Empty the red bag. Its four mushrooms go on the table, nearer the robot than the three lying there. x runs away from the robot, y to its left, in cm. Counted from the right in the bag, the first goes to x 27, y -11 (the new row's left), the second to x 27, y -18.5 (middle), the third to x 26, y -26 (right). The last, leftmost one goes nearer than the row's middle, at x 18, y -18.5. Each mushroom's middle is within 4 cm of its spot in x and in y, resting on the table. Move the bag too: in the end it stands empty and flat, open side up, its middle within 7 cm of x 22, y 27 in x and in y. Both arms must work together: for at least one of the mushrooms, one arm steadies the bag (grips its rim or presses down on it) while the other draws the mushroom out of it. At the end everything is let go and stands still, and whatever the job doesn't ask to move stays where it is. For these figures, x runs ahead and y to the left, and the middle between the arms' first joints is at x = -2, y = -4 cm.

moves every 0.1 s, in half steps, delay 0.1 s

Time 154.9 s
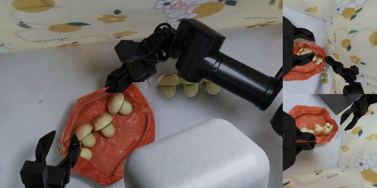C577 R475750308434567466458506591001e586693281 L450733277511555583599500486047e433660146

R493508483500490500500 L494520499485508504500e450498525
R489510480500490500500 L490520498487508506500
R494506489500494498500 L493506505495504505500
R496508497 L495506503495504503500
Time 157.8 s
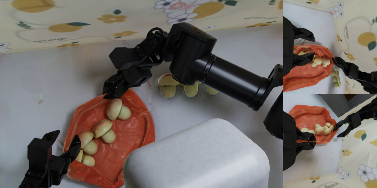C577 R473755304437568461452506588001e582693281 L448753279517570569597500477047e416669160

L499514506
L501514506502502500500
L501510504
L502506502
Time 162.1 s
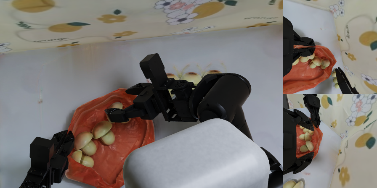C577 R480745299427567516558547567093e573715235 L448756280517569570597500476001e415671162

R512504498485534494500
R511506492483534491500
R508506489483532491500e509500481
R502504486483530491500e509500483
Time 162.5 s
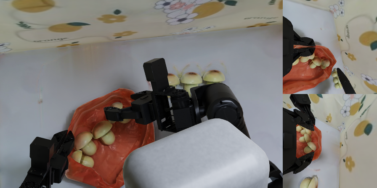C577 R482745299435572525573549548093e573715231 L448756280517569570597500476001e415671162

R506508485485530492500
R504508484485530492500
R502508486485532492500e503500482
R500508486485530494500e505500491
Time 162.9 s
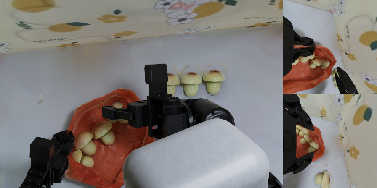C577 R483746297448580531586547521093e572715226 L448756280517569570597500476001e415671162

R502518484485528494500
R502522488485530494500
R499524492489524494500e504500499
R497520493494514497500e515502508
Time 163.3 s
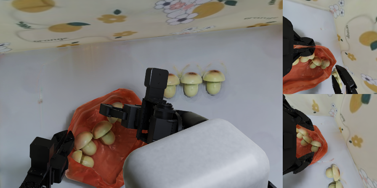C577 R484750295459585533589545496093e572715223 L448756280517569570597500476001e415671162

R502518498498508498500
R502514500498508498500
R502512500496508497500e516502517
R498512498496508499500e520502525
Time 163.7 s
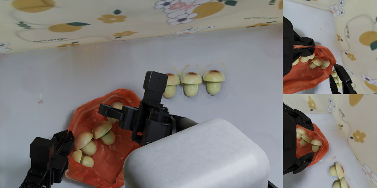C577 R484753295463587533590543488093e573715224 L448756280517569570597500476001e415671162

R502512502498506498500
R500510500
R501504504e512500516
Re514500516
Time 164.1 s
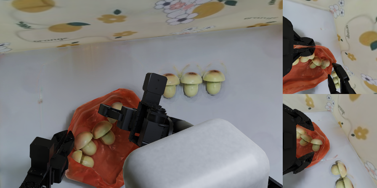C577 R484755294465588533589542484093e575715226 L448756280517569570597500476001e415671162

R503500505
hold
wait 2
R502522498491508491500
R501544494483514481500
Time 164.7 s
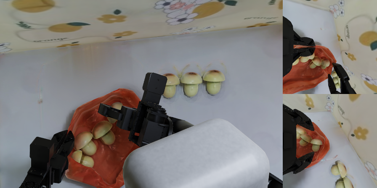C577 R484756295467588533590540483093e576715228 L448756280517569570597500476001e415671162

R493552495483512481500
R492548499488510486500e480498539
R496542501492508489500e493498544
R498522500495500493500
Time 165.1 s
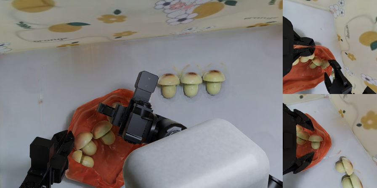C577 R484766294479595525592528471093e569714232 L448756280517569570597500476001e415671162

R497518504499500496500
R497520506499500496500
R495522503e508496540
R493514503500500498500e515496547
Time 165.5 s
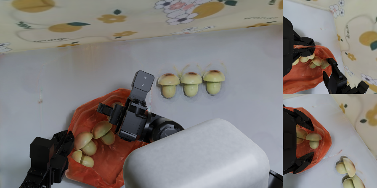C577 R484770294483596523592524470093e569714236 L448756280517569570597500476001e415671162

R499512506
R496510501500498498500
R498512502
R495510503498500498500e507494535
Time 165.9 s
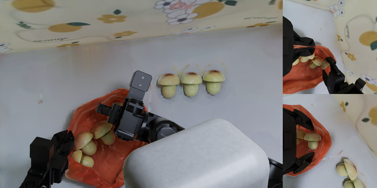C577 R484773295485596523593522470093e571714242 L448756280517569570597500476001e415671162

R495510503e510492542
R501506506
hold
hold
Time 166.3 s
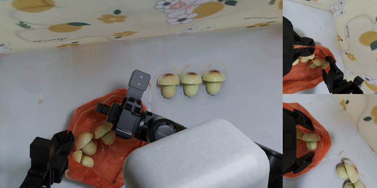C577 R483775296485596522593521470093e571713246 L448756280517569570597500476001e415671162

hold
hold
R500500500500500500460
R500500500500500500460
R500500500500500500460
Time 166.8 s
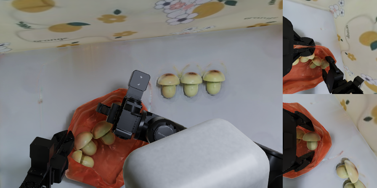C577 R483775296485596522593521470083e572713246 L448756280517569570597500476001e415671162

R500500500500500500460
R500500500500500500460
R500500500500500500460
R507478493503500507490
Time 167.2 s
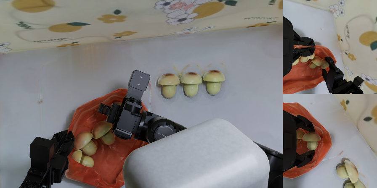C577 R483775296485596522593521470077e573713246 L448756280517569570597500476001e415671162

R514456488506500513490
R526430478509502524490
R534414473510502530490e596498468
R560424479508506526490e604490465
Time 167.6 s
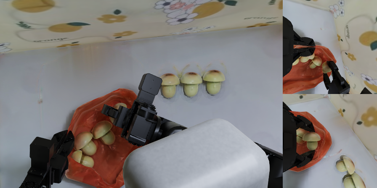C577 R486764293474593527589534471077e582713242 L448756280517569570597500476001e415671162

R577440487505510519490
R581472498500516510490
R578492506497520504490
R572502507494520501490
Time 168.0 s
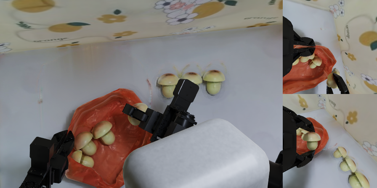C577 R501755292466588532582544464077e600710235 L448756280517569570597500476001e415671162

R571506509494520501490
R573510511494522501490
R570512509494522499490e528488460
R556534506493518491490e503500470
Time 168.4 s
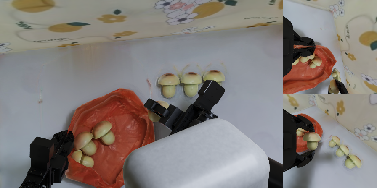C577 R513756294470589533577543452077e608708231 L448756280517569570597500476001e415671162

R542550504492514485490
R532552503490512484490
R518530503495506491490
R506526503497502491490
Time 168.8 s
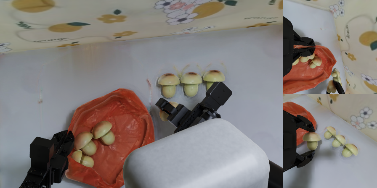C577 R523765294482594530574533442077e607708228 L448756280517569570597500476001e415671162

R500528502496500489490
R498530500495500491490
R498522502497500493490
R500518500499500494490
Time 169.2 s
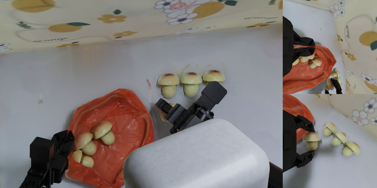C577 R524770295488595528576527440077e604709229 L448756280517569570597500476001e415671162

R498514502499500494490
R498512500
R496510501499500496490
R498510500
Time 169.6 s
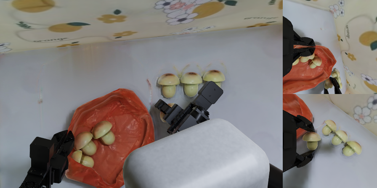C577 R524773295492596527576523440077e601710230 L448756280517569570597500476001e415671162

R496510501499500496490
R498508502
R496502501
hold
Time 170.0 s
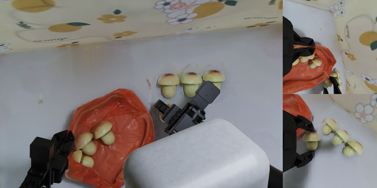C577 R524775295494596526577521439077e600711230 L448756280517569570597500476001e415671162

hold
hold
R498500500500500500514
R498500500500500500514
R500500500500500500512
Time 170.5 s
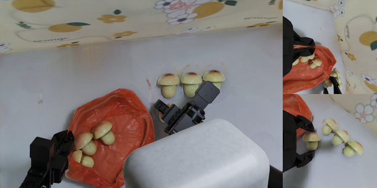C577 R524775295494596526577521439081e600711230 L448756280517569570597500476001e415671162

R500500500500500500506
hold
hold
hold
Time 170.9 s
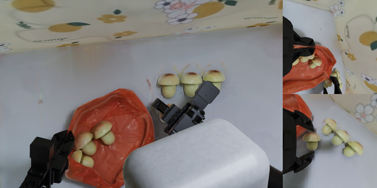C577 R524775295494596526577521440090e600711230 L448756280517569570597500476001e415671162

hold
R500482498506494503500
R501462496511488506500
R501446492517480509500
R498438488521474511500
R493448483521470509500
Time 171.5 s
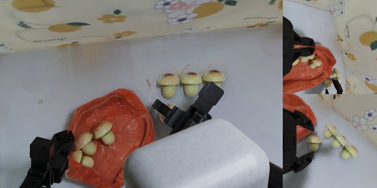C577 R523767295486593534581530450090e607708229 L448756280517569570597500476001e415671162

R489460480519468507500
R485472478518466503500e541476494
R483476479518466503500e535478495
R481482479516468502500
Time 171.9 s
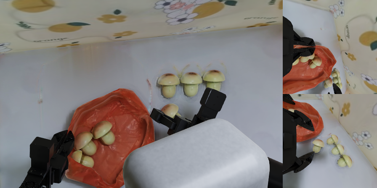C577 R520759291473587542589540476090e617703229 L448756280517569570597500476001e415671162

R485486481516468500500
R479490479516466498500
R478492483518466499500
R476494482516466498500
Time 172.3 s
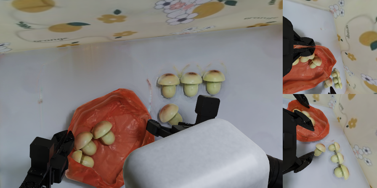C577 R516756288464582544591541498090e622699231 L448756280517569570597500476001e415671162

R479498481516466498500
R476496482516466498500
R477500480515466496500
R474498484516466498500
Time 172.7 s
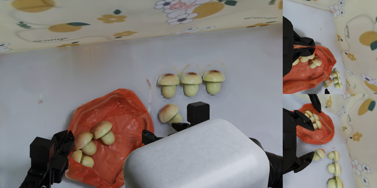C577 R510755283452577543588539529090e625696235 L448756280517569570597500476001e415671162

R474500484516466498500
R474504482517466496500
R470502481517466496500e492504515
R467502481517466496500e485510516
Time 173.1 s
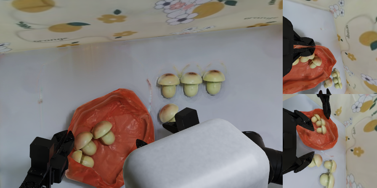C577 R505756279443573539578532554090e625696240 L448756280517569570597500476001e415671162

R460500482515466496500
R452502483517466496500
R446502484517468496500
R463502488509480497500
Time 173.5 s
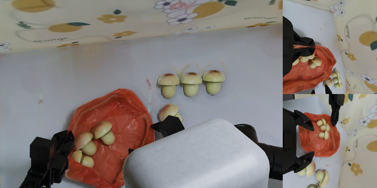C577 R496756275437570532563522575090e621698244 L448756280517569570597500476001e415671162

R468502495504490499500
R468508497505492497500
R464506495505492497500
R472504498504494499500e472518500
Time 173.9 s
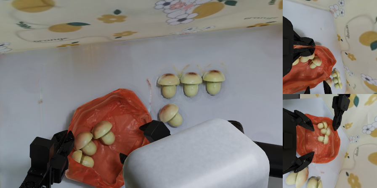C577 R489757273436571529556518581090e614701248 L448756280517569570597500476001e415671162

R478502499e479514495
R484504498502498498500
R486502498
R486502498500496498500
